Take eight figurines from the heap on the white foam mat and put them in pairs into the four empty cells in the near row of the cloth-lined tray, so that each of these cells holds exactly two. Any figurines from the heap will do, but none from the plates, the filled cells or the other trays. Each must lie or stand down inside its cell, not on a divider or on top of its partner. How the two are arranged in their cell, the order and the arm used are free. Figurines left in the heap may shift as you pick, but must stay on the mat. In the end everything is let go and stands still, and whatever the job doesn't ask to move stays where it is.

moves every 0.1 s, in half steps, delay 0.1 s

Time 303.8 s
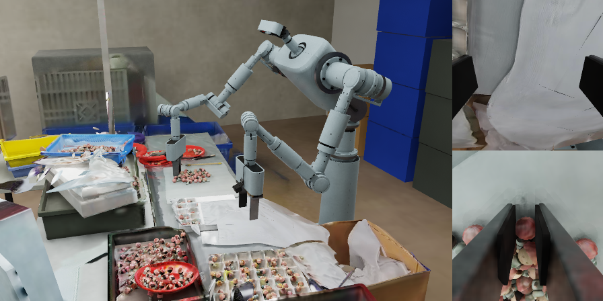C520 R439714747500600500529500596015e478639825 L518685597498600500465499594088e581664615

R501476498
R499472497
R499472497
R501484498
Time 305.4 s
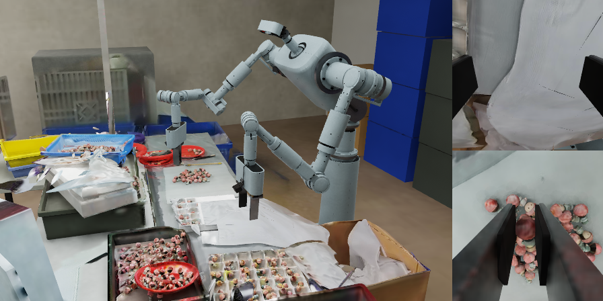C520 R441696740499600500529501596015e474633819 L518685597498600500465499594088e581664615

hold
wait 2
R504506478499492502500e501502485
R513520418495474509500e505502446
R529530347492450516500e513500400
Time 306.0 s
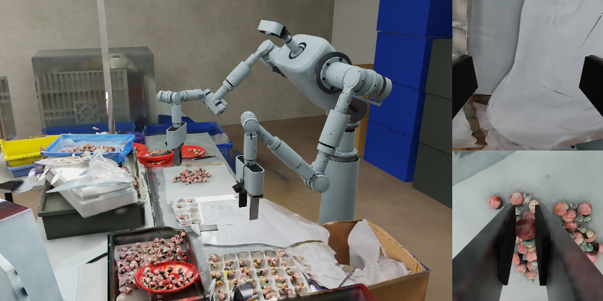C520 R442697736498600499524502597015e474633814 L518685597498600500465499594088e581664615

R549526292493430525500e523494362
R566514262492418533500e536484345
R583494253490414539500e546474346
R585474280490422539500e549468367
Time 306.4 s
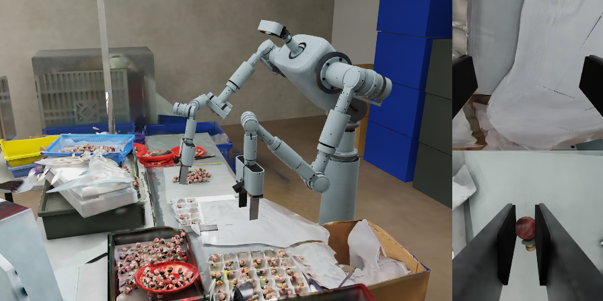C520 R454701684477596483461507592015e481630785 L518685597498600500465499594088e581664615

R577468326494438534500e546470393
R555474392497462520500e533478433
R522488459499486508500e513490475
R502498494
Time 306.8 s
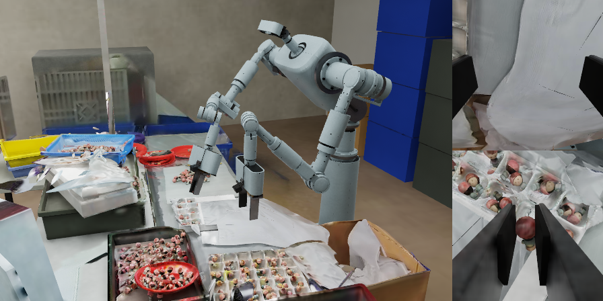C520 R466696658469591471434501575015e488626768 L518685597498600500465499594088e581664615

hold
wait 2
R496514494e501498496
R487540484e508492484
R479558482501502498500e513488475
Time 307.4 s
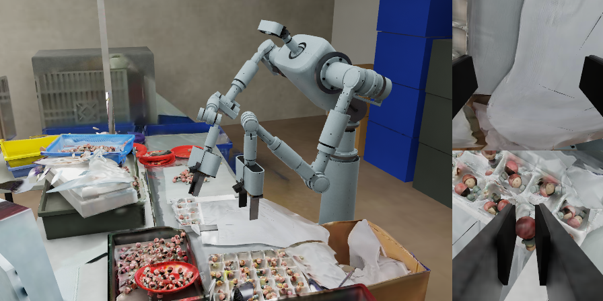C520 R464699658468590472434500575015e488625767 L518685597498600500465499594088e581664615

R481546489e510490478
R492518497e503494491
hold
hold
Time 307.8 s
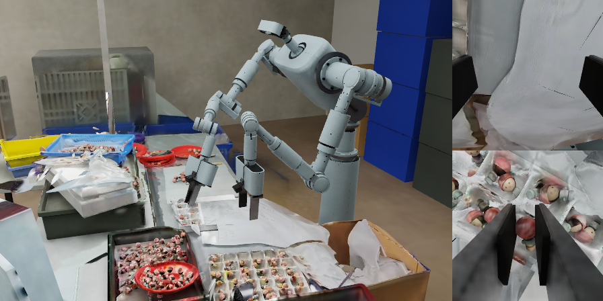C520 R461707656468591473435500576015e490624763 L518685597498600500465499594088e581664615

hold
hold
R500500500500500500514
R500500500500500500508
hold
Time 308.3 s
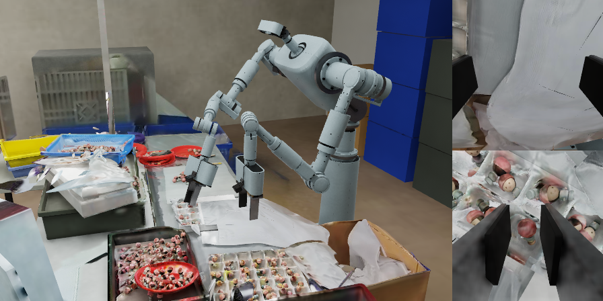C520 R461707656468591473435500576025e490624763 L518685597498600500465499594088e581664615

hold
hold
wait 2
R500488500
R501476503
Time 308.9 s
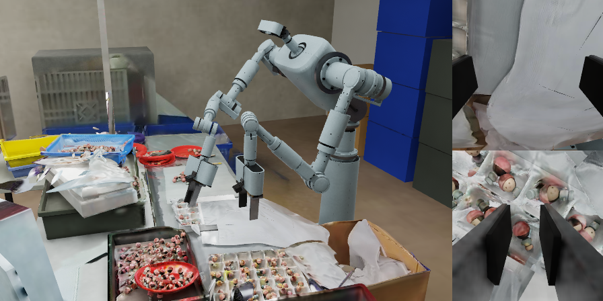C520 R461706655468591472435500576024e490623763 L518685597498600500465499594088e581664615

R502472501
R500484500
R506488507
R512484515
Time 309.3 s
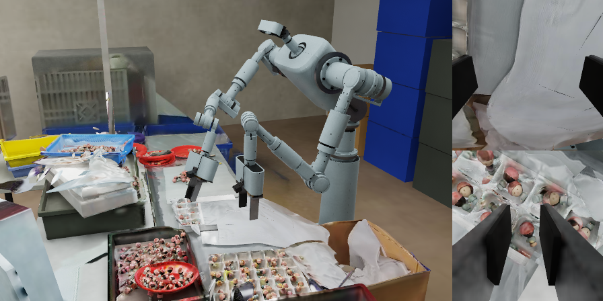C520 R462701655468591472434500575024e489622764 L518685597498600500465499594088e581664615

R512482515
R511482517e496516518
R512482513e498516516
R513484511
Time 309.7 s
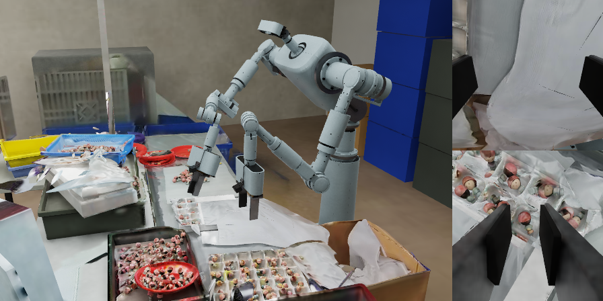C520 R465697658468591472434500575024e487624767 L518685597498600500465499594088e581664615

R513484516
R513482516
R512482515
R510482514
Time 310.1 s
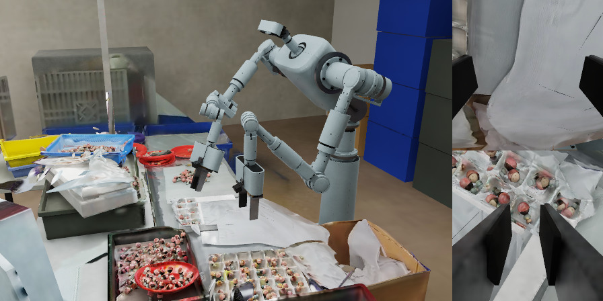C520 R468693662468591472434500575024e485625770 L518685597498600500465499594088e581664615

R505492508
hold
hold
hold
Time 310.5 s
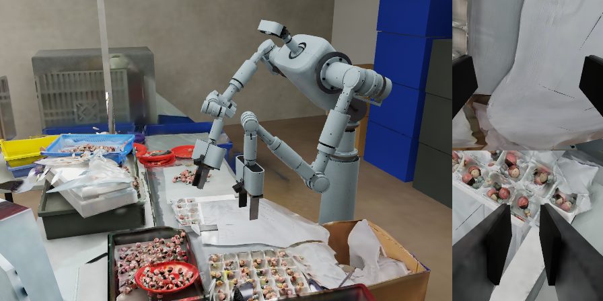C520 R469692663468591472434500575024e484625773 L518685597498600500465499594088e581664615

R479510528505502498500e492504516
R432536603519506488500e471510555
R386554686531508475500e451512599
R370550738533508468500e443508632
R385528741526506465500e451502638
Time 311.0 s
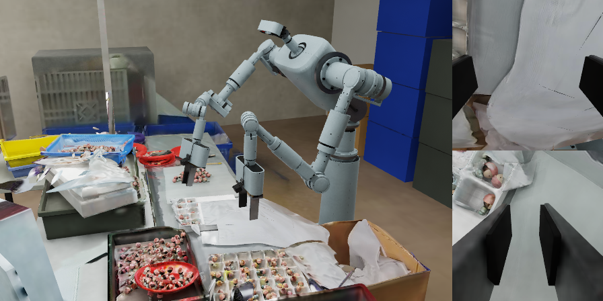C520 R453700691481597488436496577024e478627786 L518685597498600500465499594088e581664615

R410506703516506468500e463496623
R448498628508504479500e480494576
R480496548502502494500e493498531
R497498509
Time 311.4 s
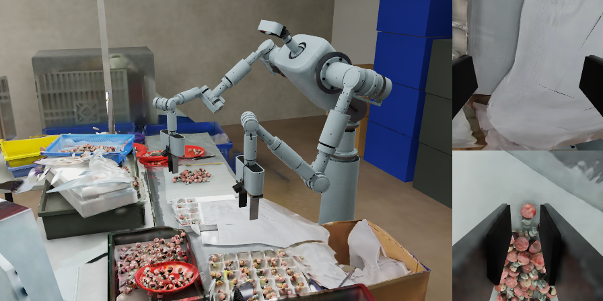C520 R437702727499600500438500578024e471627807 L518685597498600500465499594088e581664615

R500500500
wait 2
R499528497498502499500e508512496
R497578497498506499500e521534489
R501586503e525538486
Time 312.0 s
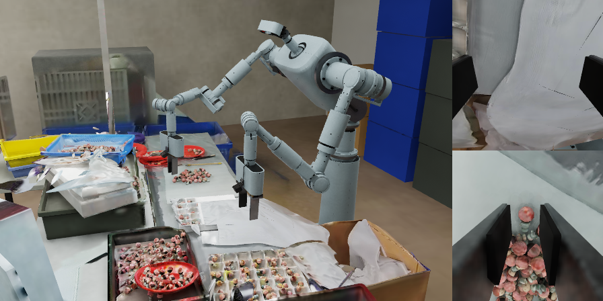C520 R436706727499600499439500579024e472628808 L518685597498600500465499594088e581664615

R506542502e512518492
R504508500
hold
hold
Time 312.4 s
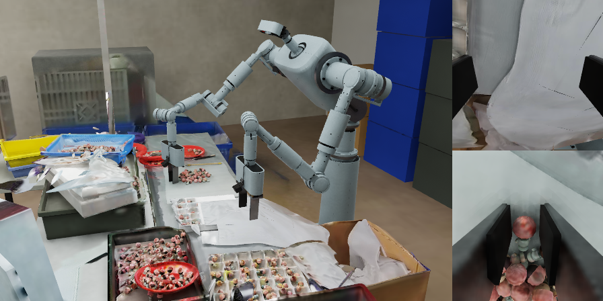C520 R437715728500600499440500580024e474632807 L518685597498600500465499594088e581664615

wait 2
R500500500500500500495
R500500500502500501495
R500500500502500501495
R501500498500500500495
R500500500500500500495
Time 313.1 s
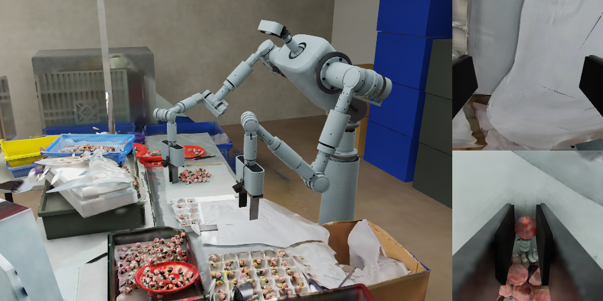C520 R437714727500600499440500580017e474632806 L518685597498600500465499594088e581664615

R500500500500500500495
R500500500500500500495
R500500500500500500507
R500488500
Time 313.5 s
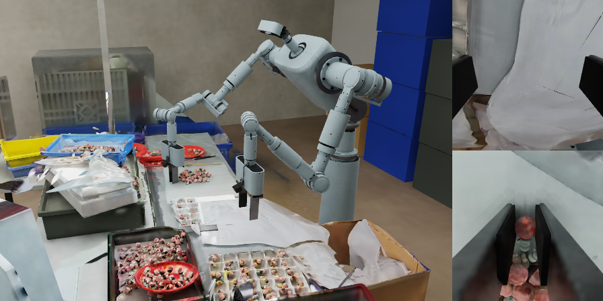C520 R437714727500600499440500580016e474632806 L518685597498600500465499594088e581664615

R500476500
R498472499
R499472497
R498486499
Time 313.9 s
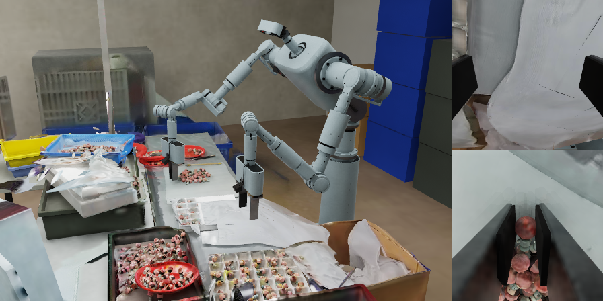C520 R437710727499600499439500579016e474631806 L518685597498600500465499594088e581664615

R502486494
R504478489
R505476487
R505476487
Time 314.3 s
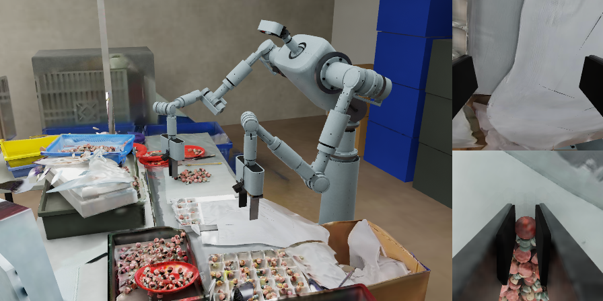C520 R438705726499600500440500580016e473629805 L518685597498600500465499594088e581664615

R505476487
R503476486
R503488492
R501498496e505506493
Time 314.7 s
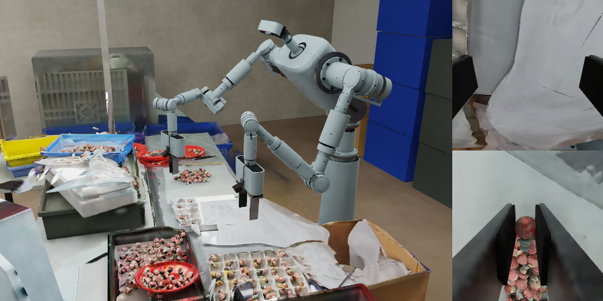C520 R438701723499600499440500580016e472628804 L518685597498600500465499594088e581664615

hold
hold
hold
hold
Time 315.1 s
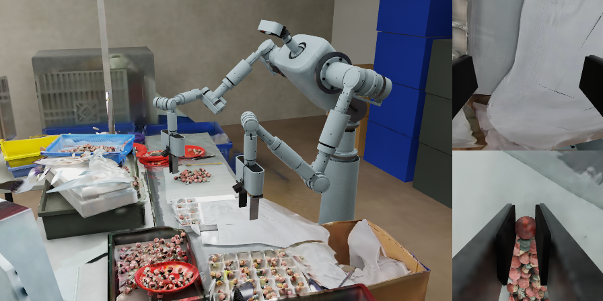C520 R438700723499600499440500580016e473628803 L518685597498600500465499594088e581664615

R501500492498496499500e500500494
R508502467496486500500e504498482
R518502434491474501500e506498466
R528502408487462501500e510496455
R535500389482454504500e514496445
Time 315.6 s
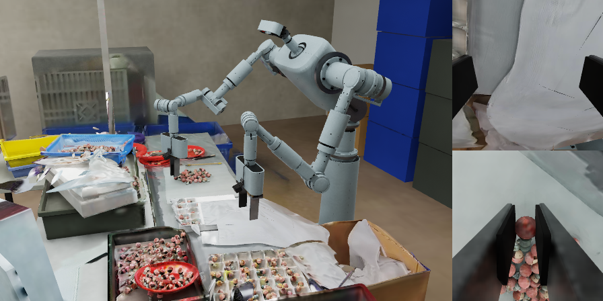C520 R441701713499600494428503570016e474628798 L518685597498600500465499594088e581664615

R541496377481450506500e518494439
R547492372480448508500e520490433
R552488372480448508500e522488434
R551486378481450510500e524486434
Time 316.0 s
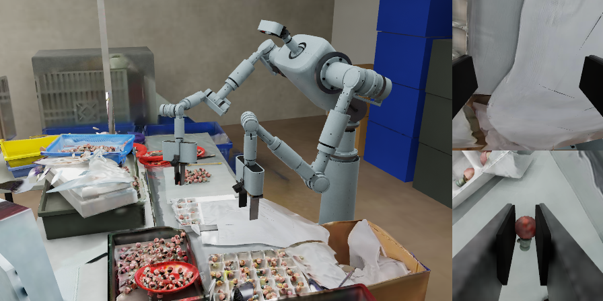C520 R450700686499598479407507536016e477626786 L518685597498600500465499594088e581664615

R552484389483454511500e523486443
R544484410486462510500e522488453
R533486433488474508500e517492466
R523492461493484506500e509494480
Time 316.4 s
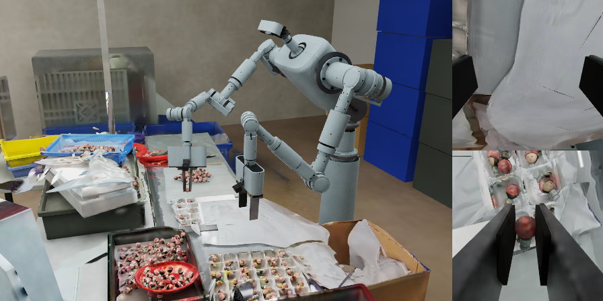C520 R459697664501594467400502504016e482624774 L518685597498600500465499594088e581664615

R509498486499494502500e503496491
hold
hold
hold
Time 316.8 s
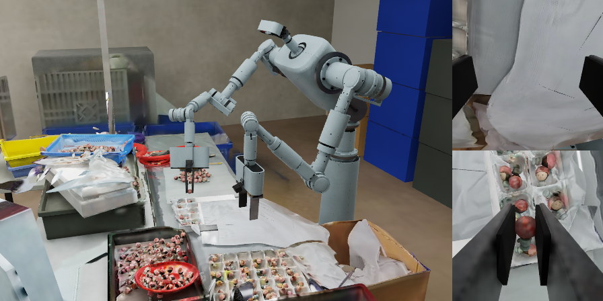C520 R461697661500594466400500499016e483623772 L518685597498600500465499594088e581664615

hold
R502506494498496499500e500500500
R508520484494488498500e502496494
R513536477492480497500e504494489
R509544476490480498500e506492485
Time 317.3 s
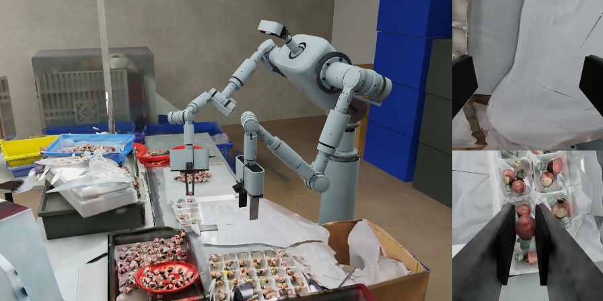C520 R463700659504593463400501492016e483623771 L518685597498600500465499594088e581664615

R501538479491484501500e505492487
R496524488496490500500e504494489
R498510495e502496494
hold
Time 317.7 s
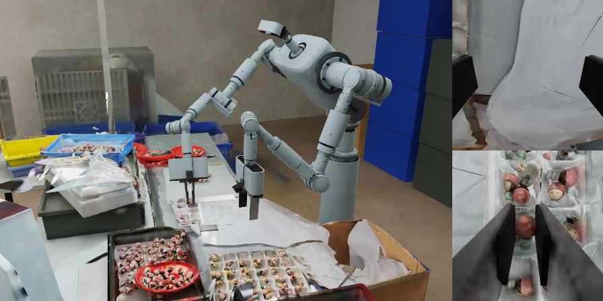C520 R463706655508591459402500482016e484621769 L518685597498600500465499594088e581664615

hold
hold
hold
R500500500500500500514
R500500500500500500507
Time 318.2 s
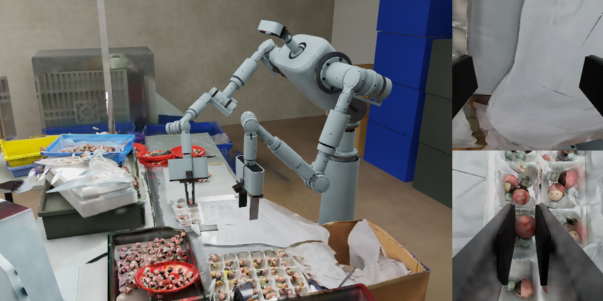C520 R463706654508591458402500482021e484621769 L518685597498600500465499594088e581664615

hold
hold
hold
hold
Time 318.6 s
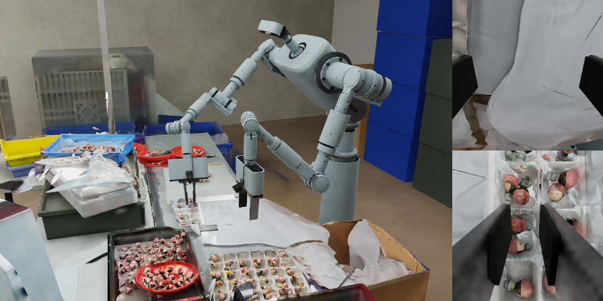C520 R463706654508591458402500482023e484621769 L518685597498600500465499594088e581664615

hold
R499488502
R500476504
R501470503
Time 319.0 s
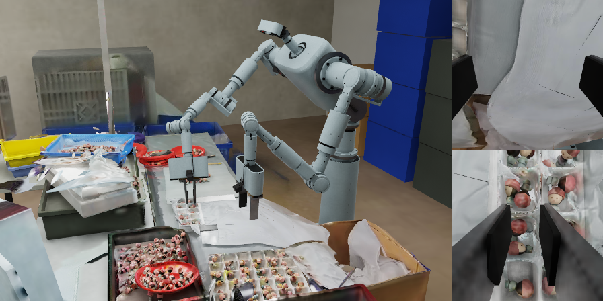C520 R464703654508590458402500481023e484621769 L518685597498600500465499594088e581664615

R497484503e504514506
R497488509e504522512
R499484515
R499484521
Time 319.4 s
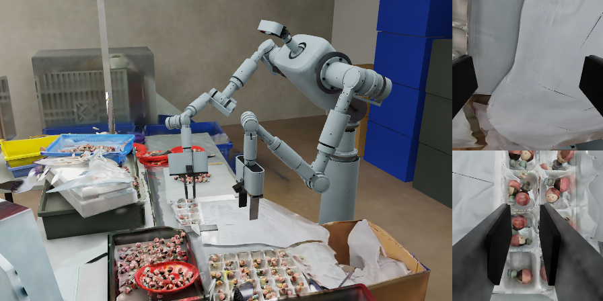C520 R463700656508590458402500481023e483623771 L518685597498600500465499594088e581664615

R498482523
R497484520
R498484518
R499484521e499518521
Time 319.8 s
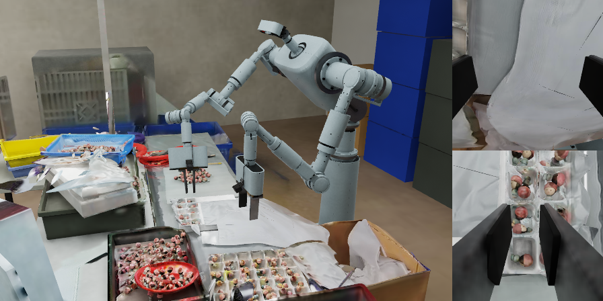C520 R462696660508590458402499481023e481624777 L518685597498600500465499594088e581664615

R498482523e501520522
R499482519
R498484518
R498492510
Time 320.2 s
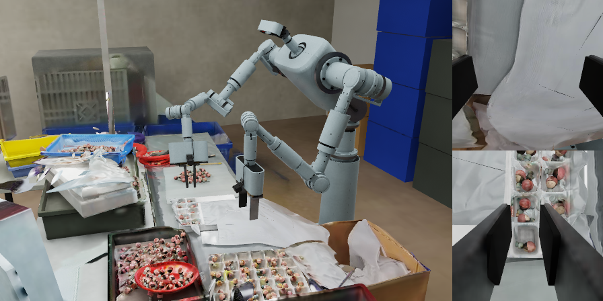C520 R463692664508590458402500481023e480627781 L518685597498600500465499594088e581664615

hold
hold
hold
R498502510503502499500e498502506
R495510532508510496500e494504515
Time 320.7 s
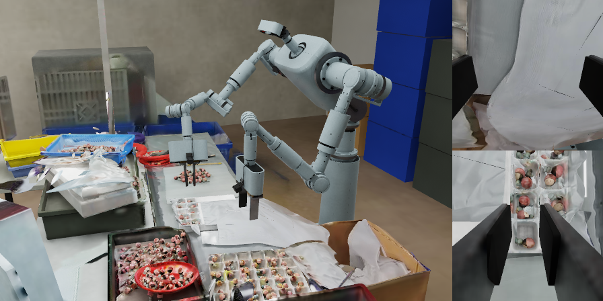C520 R462691665508590458402500481023e479627782 L518685597498600500465499594088e581664615

R487518559515520495500e491508529
R483524586522526493500e488510538
R481526604524534494500e486510548
R480526618527538495500e486512555
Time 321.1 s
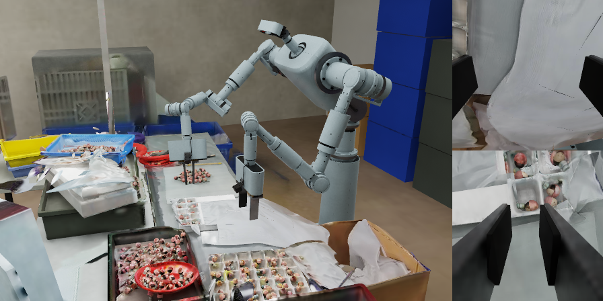C520 R460695680506595469400506499023e477628788 L518685597498600500465499594088e581664615

R479524627529540496500e486510555
R480518625528540500500e486508555
R483514615525538501500e489506552
R486510601521534501500e492504544
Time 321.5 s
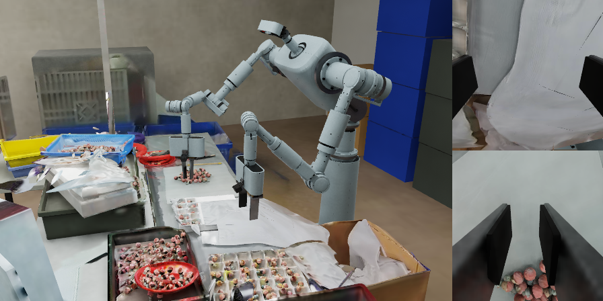C520 R456700710502600491406505535023e475630800 L518685597498600500465499594088e581664615

R489506577516524504500e495504532
R494502545510514502500e498502518
R499500515504504500500e499500504
hold
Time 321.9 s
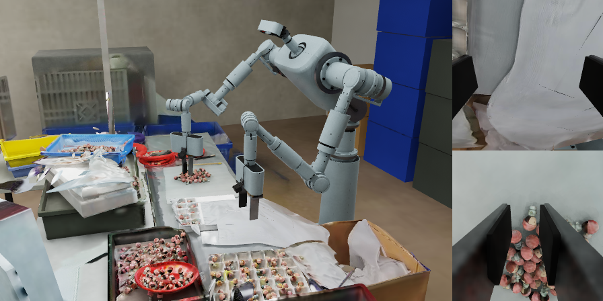C520 R454701721500600499411501546023e474631806 L518685597498600500465499594088e581664615

hold
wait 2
R498528499e506510502
R496578500e516528502
R498586506e518530502
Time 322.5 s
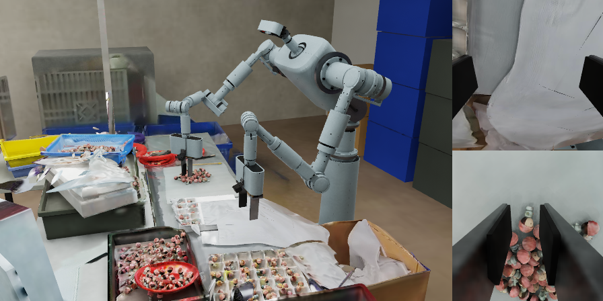C520 R453706721500600499411500546023e474632806 L518685597498600500465499594088e581664615

R502542505e510516502
R501508503
hold
hold
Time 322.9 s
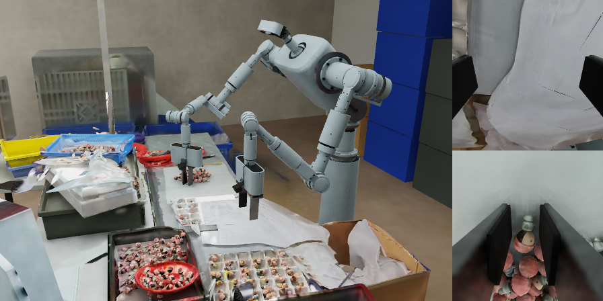C520 R454715722501600500411501546023e477636806 L518685597498600500465499594088e581664615

hold
R501500503
R502500505
R502502505e514520503
R502500505e516522502
R504500501
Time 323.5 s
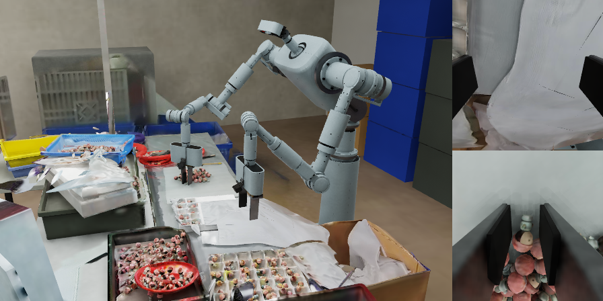C520 R453714723500600500411500546023e478637806 L518685597498600500465499594088e581664615

R503500503
R502500505
R502500505
R502500505
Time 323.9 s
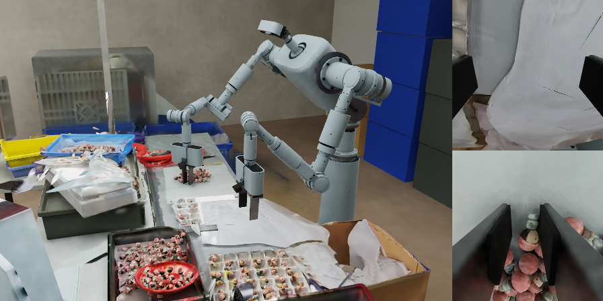C520 R454714723500600499411500546023e479638806 L518685597498600500465499594088e581664615

R503500503
R502500505
R502500505e507510505
R502500505e507510505
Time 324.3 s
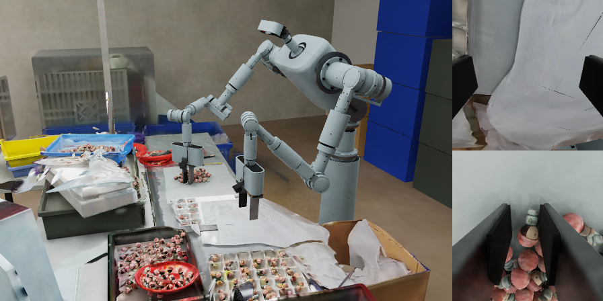C520 R455714724500600499411500546023e479639807 L518685597498600500465499594088e581664615

hold
hold
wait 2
R500500500500498500495
R500500500500498500495
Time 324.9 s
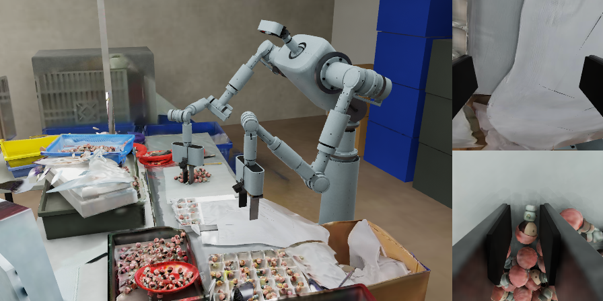C520 R455714724500600500411500546022e479640808 L518685597498600500465499594088e581664615

R500500500499500502495
R500500500500500500495
R500500500500500500495
R501500498499500502495
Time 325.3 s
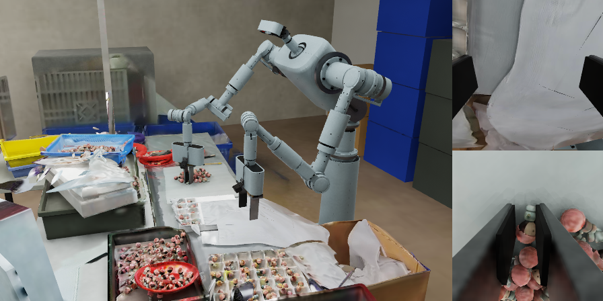C520 R455714724500600499411500545016e479640808 L518685597498600500465499594088e581664615

R500500500500500500495
R500500500500500500507
R500488500
R500476500
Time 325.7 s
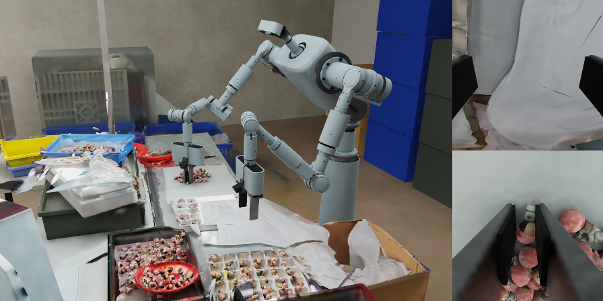C520 R455714724500600499411500545016e479640808 L518685597498600500465499594088e581664615

R499472497
R499472497
R499484497
R500486494
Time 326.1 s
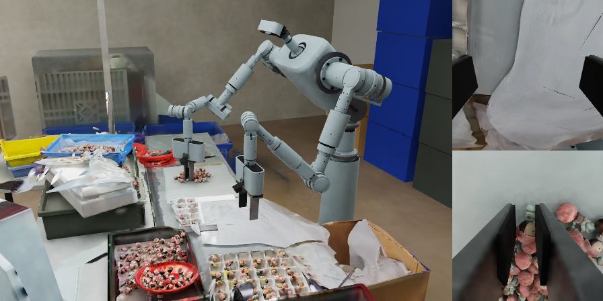C520 R455709724499600499411500545016e478638808 L518685597498600500465499594088e581664615

R502480488
R503476486
R503474486
R501476485
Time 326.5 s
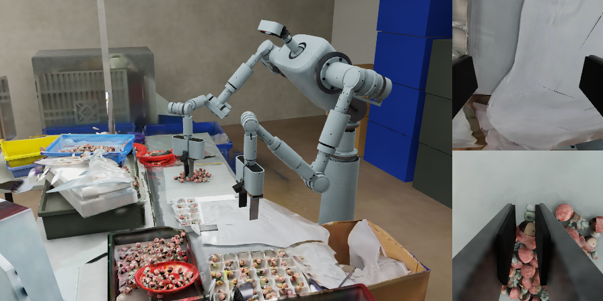C520 R456705723499600500411500545016e478637806 L518685597498600500465499594088e581664615

R501476485
R502486490
R501496496
hold
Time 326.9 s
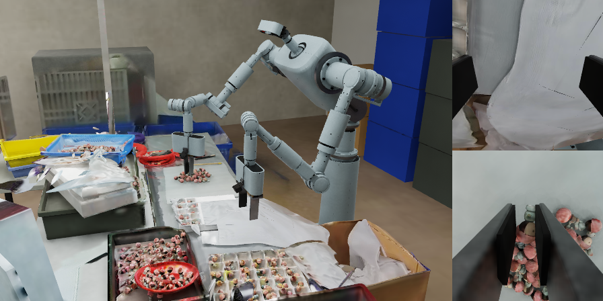C520 R456701720499600500411500545016e477635803 L518685597498600500465499594088e581664615

hold
R503500469497504501500e502496477
R511500395492514505500e511484425
R528494321486522510500e523466370
R543484292483524511500e536450349
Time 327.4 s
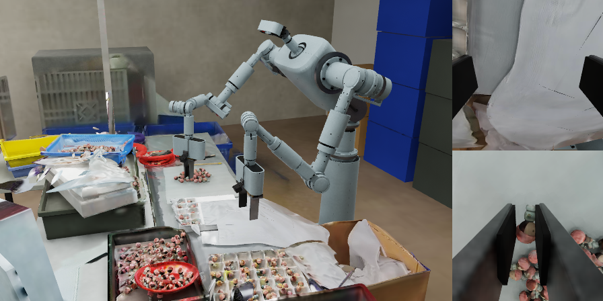C520 R457701705496600496415499553016e479633793 L518685597498600500465499594088e581664615

R548474311483522511500e542446364
R539478378489514507500e533460412
R517488453e514484467
R502496494
